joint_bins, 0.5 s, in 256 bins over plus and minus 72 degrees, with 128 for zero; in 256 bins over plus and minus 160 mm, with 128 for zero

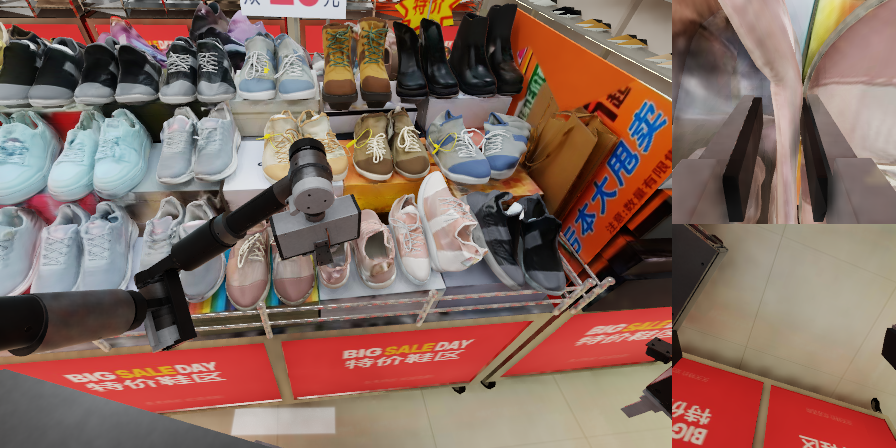R joints 134 -55 -95 -115 64 148 -2, 388 -426 125, -2 2 -100, 63 -77 -3, 82. L joints -127 -96 145 -107 -25 124 81, 532 123 93, 15 -2 -99, -51 86 -9, 14. Torso joints 530. Base. Head 13 47. Camera 139 16 637, 67 13 -73, 23 -97 3

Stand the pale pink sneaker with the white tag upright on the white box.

128 128 128 128 128 128 128 255 126 128 109 147 102 124 134 0 128 128 128 128 128 128
